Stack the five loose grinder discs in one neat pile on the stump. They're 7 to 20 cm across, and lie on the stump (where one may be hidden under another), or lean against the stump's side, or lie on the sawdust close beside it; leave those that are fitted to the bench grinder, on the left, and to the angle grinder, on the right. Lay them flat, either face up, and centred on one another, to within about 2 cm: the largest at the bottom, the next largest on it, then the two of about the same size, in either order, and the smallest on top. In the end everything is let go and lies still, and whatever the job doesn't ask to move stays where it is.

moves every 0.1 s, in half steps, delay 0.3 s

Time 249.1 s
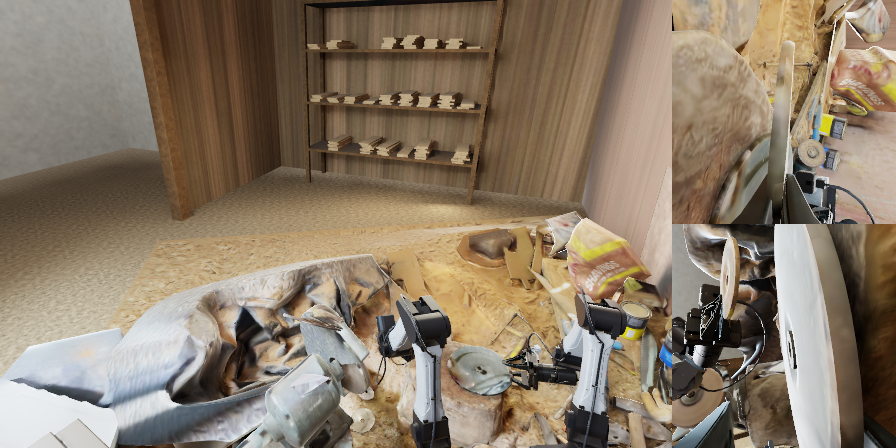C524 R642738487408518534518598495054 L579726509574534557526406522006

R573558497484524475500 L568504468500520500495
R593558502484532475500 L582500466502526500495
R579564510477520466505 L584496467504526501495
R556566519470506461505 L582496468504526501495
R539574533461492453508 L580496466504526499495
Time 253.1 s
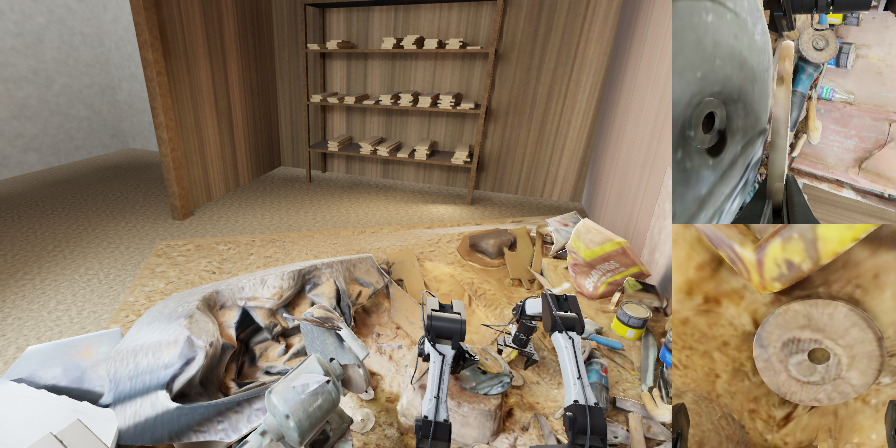C524 R670771526485599494595513470097 L620729489592534520532406509006

R532524491495502479500 L502498502
R532524491495502479500 L504498503
R532524491493502479500 L502498502
R532524489493502479500 L502498502
R530524491495502481500 L502498502
R528520492495502481500 L504498503
R528518492495502481500 L502498502
R526518490495502481500 L502498502
R526518492495502483500 L502498502
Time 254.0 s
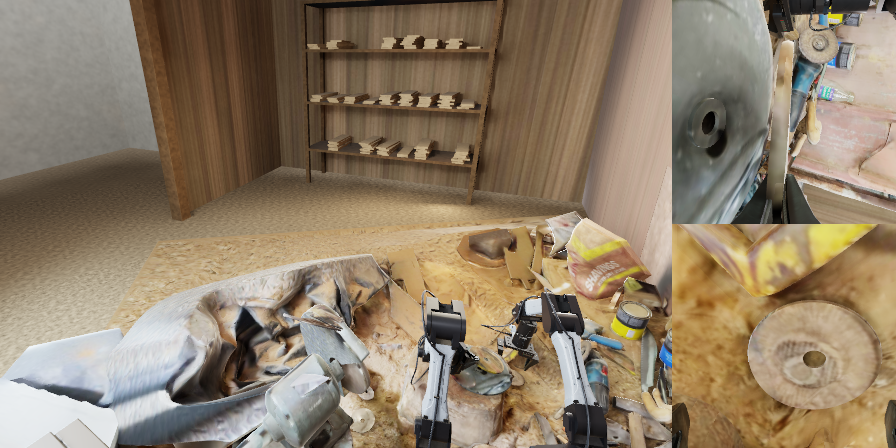C524 R671772526486599494594511469097 L620729489592534520533406509006

R526518492495502483500 L504498503
R526518490495502483500 L504498503
R526518490495502483500
R526518490495500483500
R526518490495500483500
R526518490495500483500
R526518490495502483500
R526518490495502483500
R524518492495500483500
R522516491496500485500
R521516493496500485500
R519514493496500487500
R519514493496500487500
R519514493496500487500
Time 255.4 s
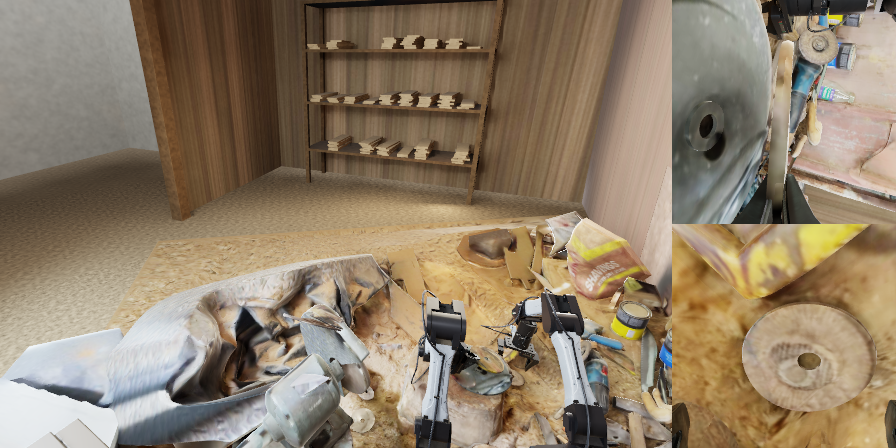C524 R671773526488599494595510469097 L621729489592534520533406509006

R520514491496500487500 L496508501
R519514493496500487500 L493516503
R519514493496500487500 L491524505
R519514493496502487500 L489528506
R519514493496502487500 L489526504502502500507
R519514493496500487500 L487522506
R518520491503510480500 L489518506504502499514
R518524491512520474500 L491518505504500499505
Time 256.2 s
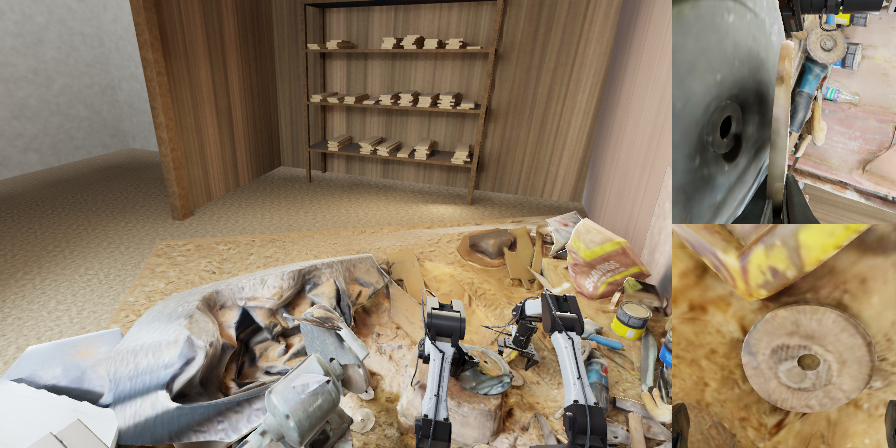C524 R671773526488599494595509469097 L621733489592535519534407511006

R516524488519530467500 L492520501504500499508
R518500513532534463500 L492520499
R525478544545536458500 L490522498502500498512
R529472557549536459500 L490524496500500500509
R534474552538528465500 L491520494500500500505
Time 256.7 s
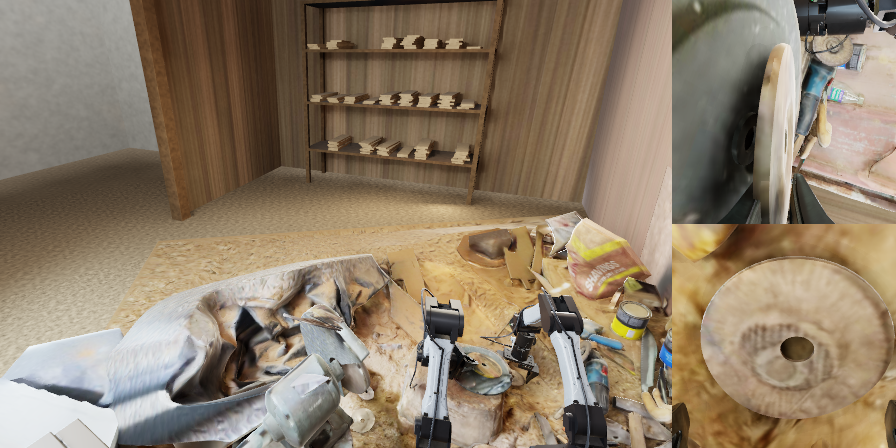C524 R669782516494600492592502461097 L620736490592535519533406509017

R533474546528522474500 L491512494
R535472538520514479500 L475506492
R532472529515510482500 L459504488
R529474519511508483500 L446504483
R528474517509506483500 L443502475
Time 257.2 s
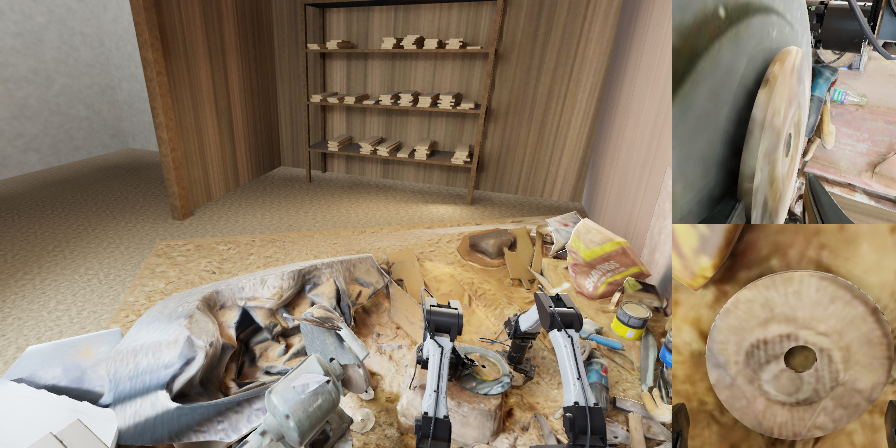C524 R669781520505600508586499449097 L620739491592534520533406508026

R526474514509506483500 L442496469495504503500
R526474514509506483500 L440492468495504505500
R526474514508506485500 L428488470492504513507
R526474514508506485500 L417486475489502519507
R526474514508504485500 L423486474487502518500
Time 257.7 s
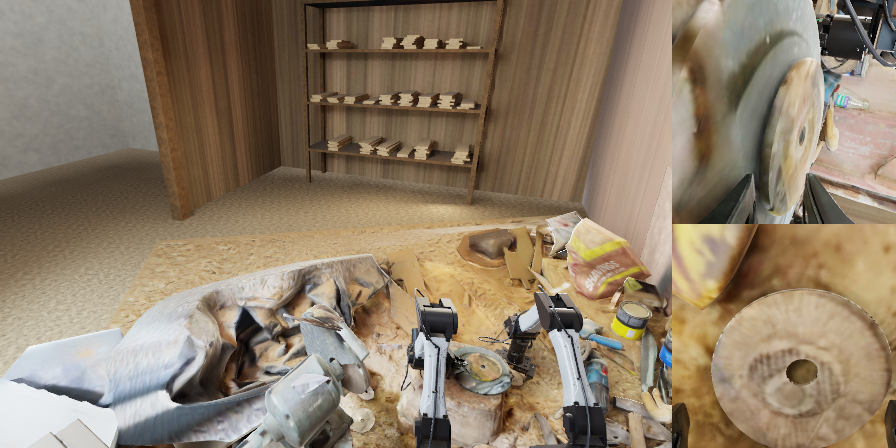C524 R670781521506599509586499448097 L609739491591536522535407508026

R526474514508504485500 L420496465484502522508
R526474514506504485500 L417508459480502525508
R526474514506504485500 L415510458480500527500
R526474514506504485500 L413510462481500529512
R526474514506504485500 L413512460481500529512
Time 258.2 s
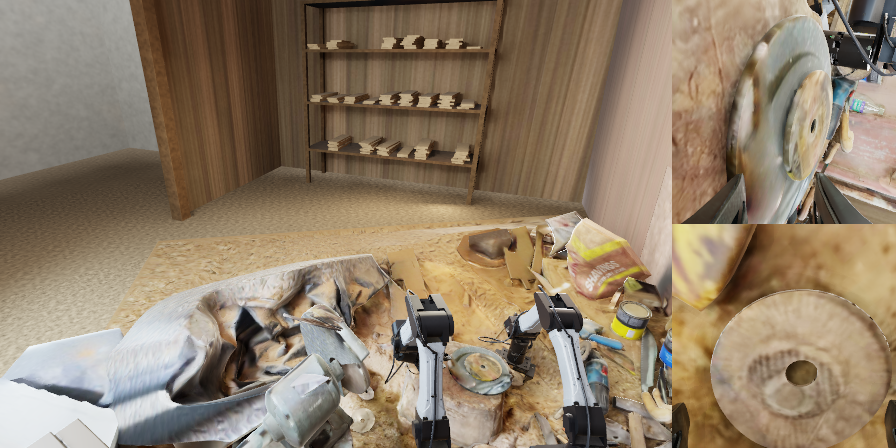C524 R670782521506599509585499448097 L594736493585547524546412511039

R526474514506504485500 L409512463481500529507
R526472514506504485500 L433510463482502522500
R522474514506504487500 L433518461480502523512
R519478511506504489500 L432526459478502523512
R515486506506504491500 L417530461476498527507
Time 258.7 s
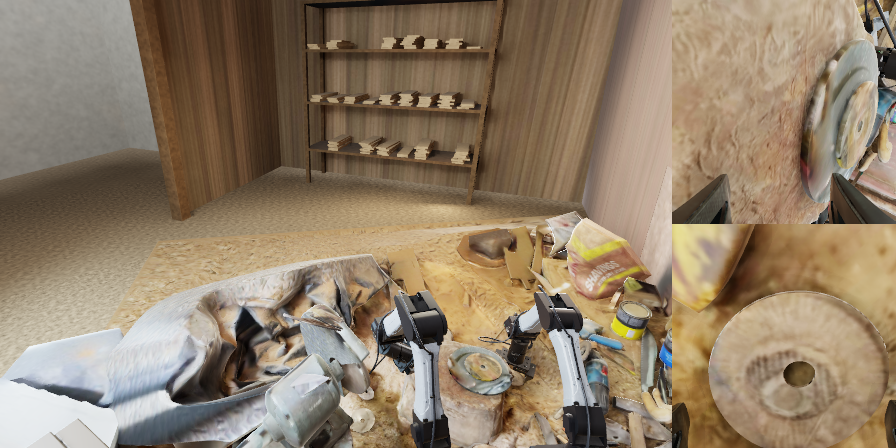C524 R670781521508599510585498448097 L576737493574562526561422516051

R514490504503504492500 L433528461479498519500
R512490504503502492500 L436534458477500519512
R511490506503502492500 L436540456477500519511
R511490506503502492500 L422546457477498521506
R511490506503502494500 L439536460481498517500
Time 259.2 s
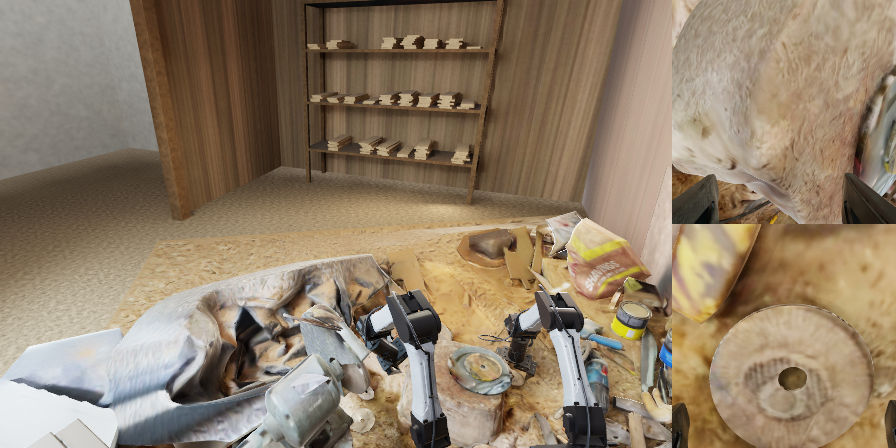C524 R671780522510599511585497447097 L562741492563574524572433520068

R509490506503502494500 L442540458481500517511
R509490506503502494500 L442546456481500517511
R509490506503502494500 L430554457481498519506
R509490506503502494500 L441544460481498515500
R509490506503502494500 L443546465483500518512
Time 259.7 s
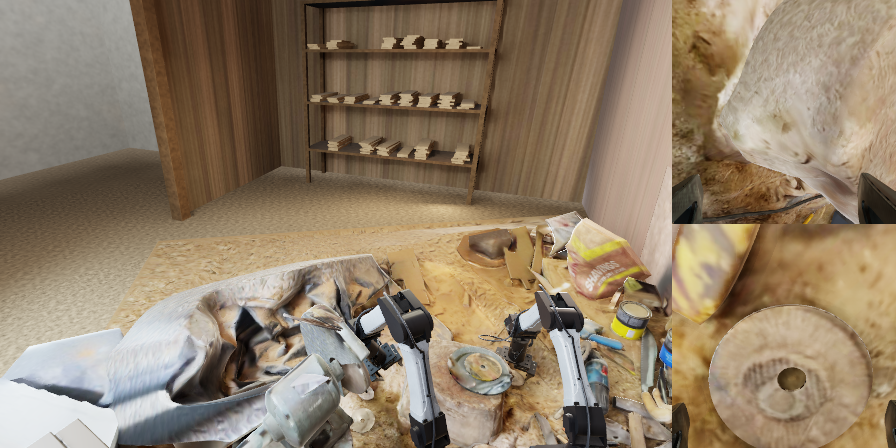C524 R671780522510599511585497447097 L549748491551583521579445526083

R509490506503502494500 L440550466485500520512
R507490505503502494500 L431560465484498522506
R506494503 L445550463485498516500
L451556466485498516500
L456564471486500514500
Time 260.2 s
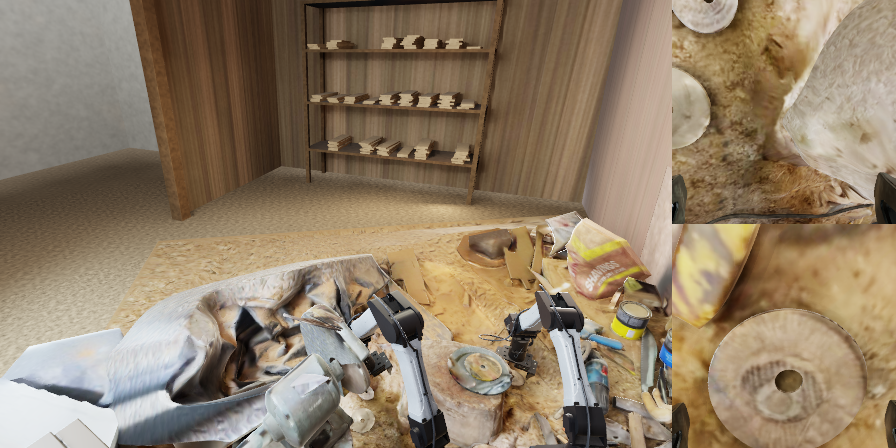C524 R672778523512599512585496447097 L536757488539590518585457531094

L460566471486500512500
L468572471486498510500
L478568470489500508500
L486564474491500505500
L490556472491500503500
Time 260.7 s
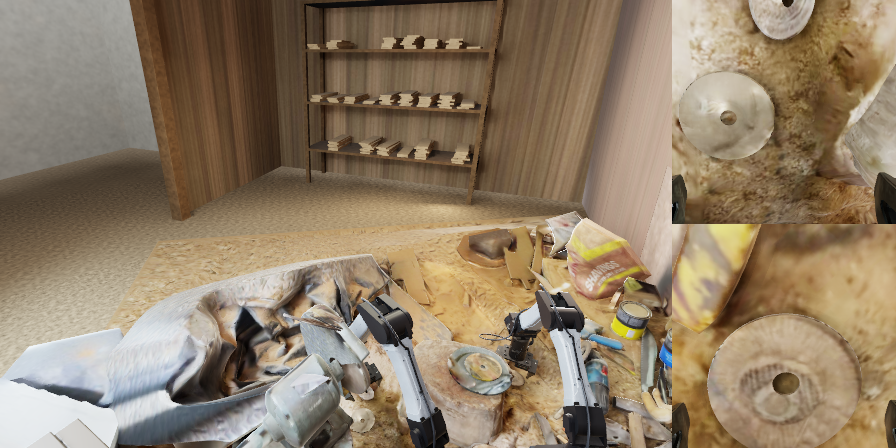C524 R673778523513598512584495447097 L527768486529595515588468534094

L494546473492498501500
L496540473490498500500
L500536472490498500500
L503532468488498498500
L503528470488498498500
